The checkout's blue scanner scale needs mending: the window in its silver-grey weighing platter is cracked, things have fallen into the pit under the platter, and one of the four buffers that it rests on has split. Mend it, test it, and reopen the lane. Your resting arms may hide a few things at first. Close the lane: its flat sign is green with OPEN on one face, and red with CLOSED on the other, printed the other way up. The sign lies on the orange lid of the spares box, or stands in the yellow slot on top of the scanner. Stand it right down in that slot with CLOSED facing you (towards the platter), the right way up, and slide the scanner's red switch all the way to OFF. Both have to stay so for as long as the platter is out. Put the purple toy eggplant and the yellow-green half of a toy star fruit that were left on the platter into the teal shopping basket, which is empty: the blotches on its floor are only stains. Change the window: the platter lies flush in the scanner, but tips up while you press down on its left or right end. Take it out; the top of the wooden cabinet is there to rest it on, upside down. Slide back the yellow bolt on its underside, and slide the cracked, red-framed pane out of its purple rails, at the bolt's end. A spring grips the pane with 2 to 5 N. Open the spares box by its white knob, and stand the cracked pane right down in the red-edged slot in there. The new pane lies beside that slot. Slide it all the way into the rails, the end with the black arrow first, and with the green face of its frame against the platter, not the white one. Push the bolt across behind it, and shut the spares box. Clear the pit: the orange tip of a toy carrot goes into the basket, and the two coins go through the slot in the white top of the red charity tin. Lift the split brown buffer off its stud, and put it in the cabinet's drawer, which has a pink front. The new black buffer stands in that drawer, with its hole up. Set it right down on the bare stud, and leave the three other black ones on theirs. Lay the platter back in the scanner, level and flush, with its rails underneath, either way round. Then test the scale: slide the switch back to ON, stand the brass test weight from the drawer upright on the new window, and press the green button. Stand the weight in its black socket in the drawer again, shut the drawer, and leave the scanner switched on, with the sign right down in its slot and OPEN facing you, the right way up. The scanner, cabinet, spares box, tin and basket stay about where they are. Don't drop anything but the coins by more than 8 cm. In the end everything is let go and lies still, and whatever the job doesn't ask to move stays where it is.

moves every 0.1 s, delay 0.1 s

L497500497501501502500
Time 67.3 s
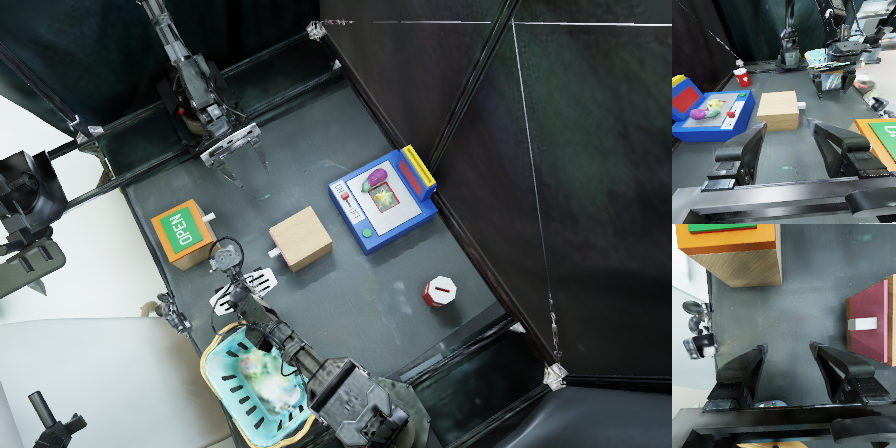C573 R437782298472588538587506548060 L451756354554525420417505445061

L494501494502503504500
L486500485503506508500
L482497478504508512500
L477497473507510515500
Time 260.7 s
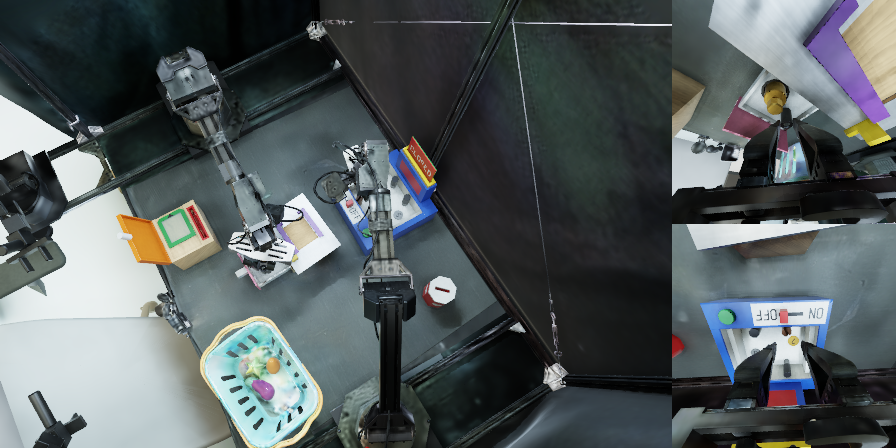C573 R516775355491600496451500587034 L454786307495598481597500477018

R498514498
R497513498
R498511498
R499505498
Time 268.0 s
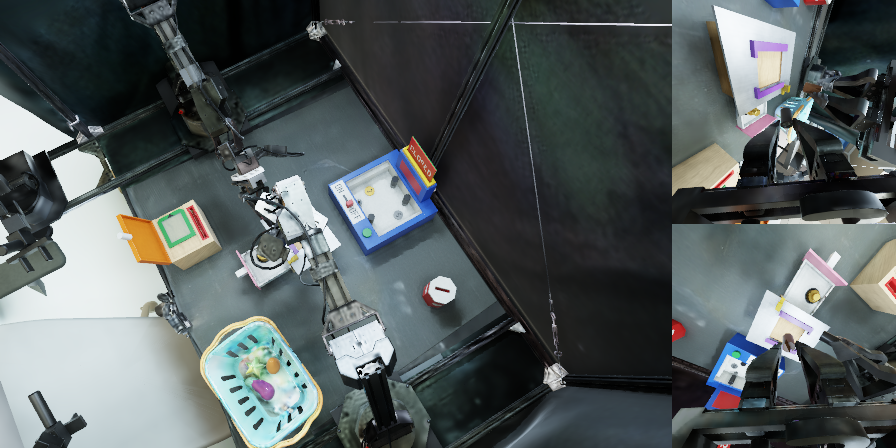C573 R472753321495600491407499537017 L459755333544553427541416464018

R479513478499490499500 L504496513493504491500
R474516475499487499500 L506494517492504489500
R480511481499490500500 L505496512495503492500
R483517483499490500500 L504496513495504492500
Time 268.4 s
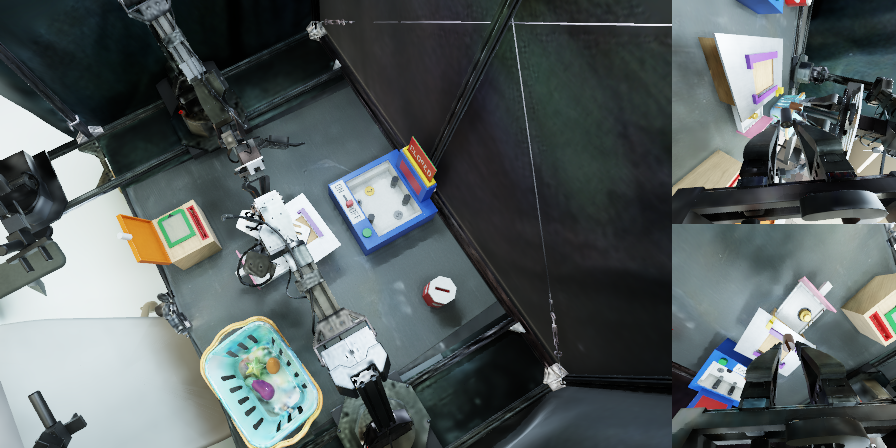C573 R464757315497600491403499524017 L460753338546542422531410470018

R485525483499489499500 L504496516494505490500
R482530481499487499500 L506495520493505488500
R483536482499487499500 L506494524493505487500
R489543486499488498500 L505493527492506487500
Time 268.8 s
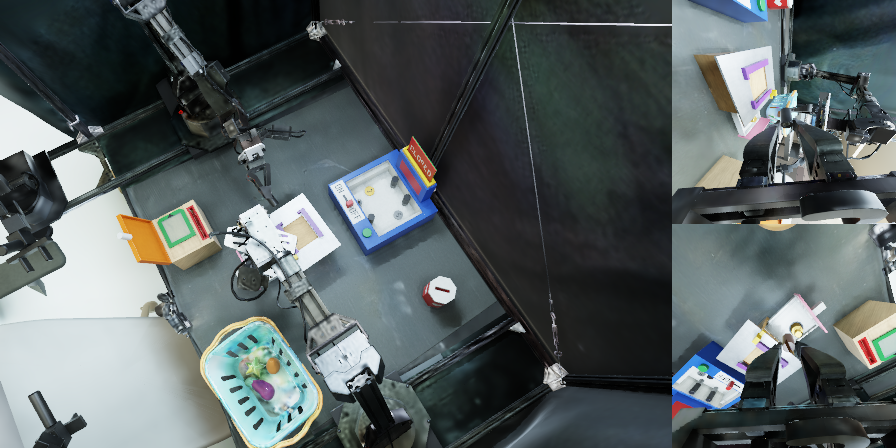C573 R457764310497600491401498511017 L461751344546529416517405476018

R495541491498491498500 L505494524493505489500
R500541494498495498500 L505493527492506490500
R503538495497497498500 L504494527492507492500
R504534495497498497500 L505496526493506494500
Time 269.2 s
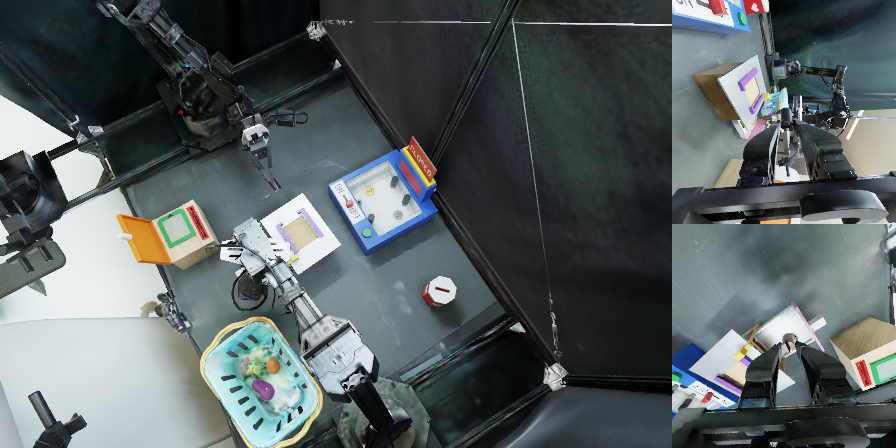C573 R455774309497600492400497503017 L463748354543515411503401485018

R504528495497499497500 L504497522493505497500
R503523496498499498500 L501498517494506499500
R504520496497500498500 L502498515494505500500
R504519495497500498500 L504498513495504500500
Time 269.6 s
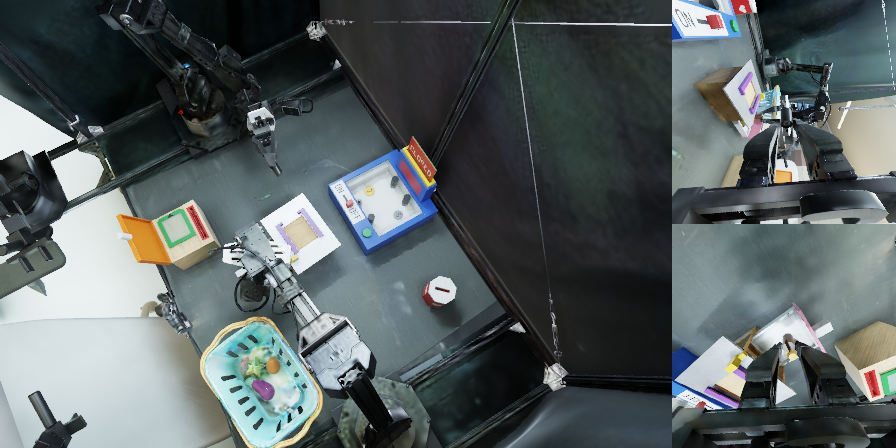C573 R455779309497600492400497502017 L463747361538508408500400491018

R504518495497500497500 L505496511495503499500
R505516495497499497500 L505496509496502499500
R505516495497499497500 L506497509496502499500
R505515494497499498500 L507497509496502499500
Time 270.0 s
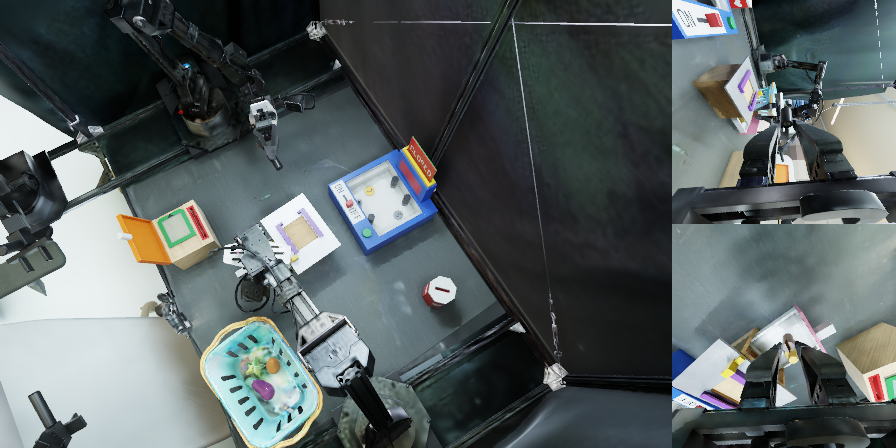C573 R455780309498600492400498502017 L463746364534504406500400496018

R505515495498500498500 L507496509496502499500
R504515495497500498500 L506496507497502499500
R504513495497500498500 L505498504
R504512495497499498500 L506498502
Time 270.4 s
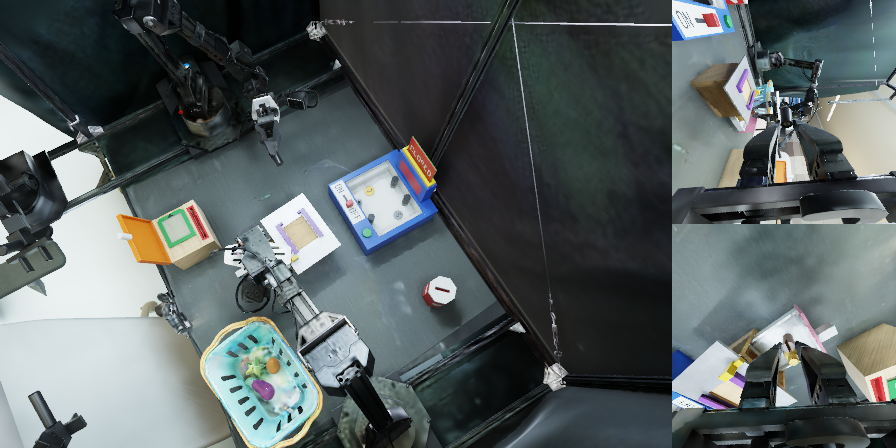C573 R455781309497600492400498502017 L463745367532501405500400499018

R504511495497500498500 L505499502
R504511495497500498500 L506499502
R504511495497500498514 L506499502
R504509496498500498512 L504499501
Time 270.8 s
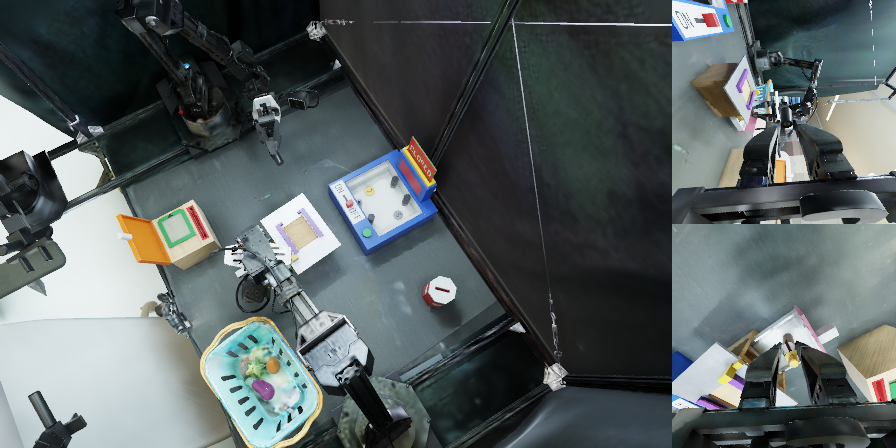C573 R455783309498600491400498502021 L464745367532501405500400499018

R503505498499500498507 L503499501
R503503499
hold
hold
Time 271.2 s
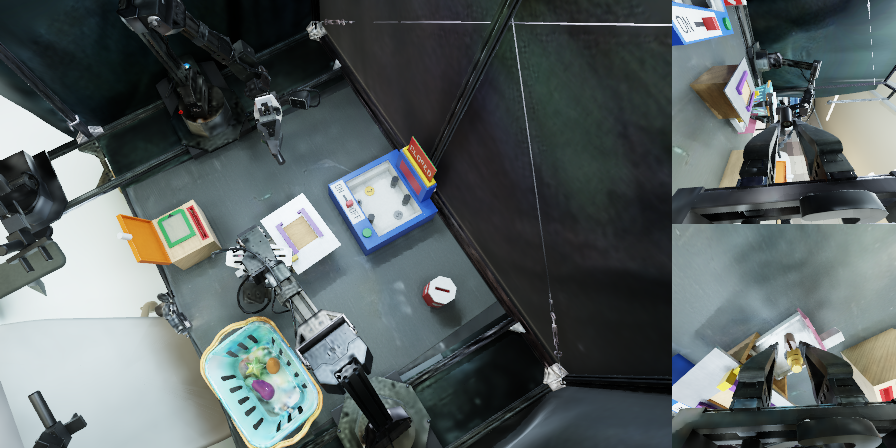C573 R456784308499599490400500502028 L464745367532500405499400499018

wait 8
R499494500500500501505
R498489500500500501505
R498476501
R497463502
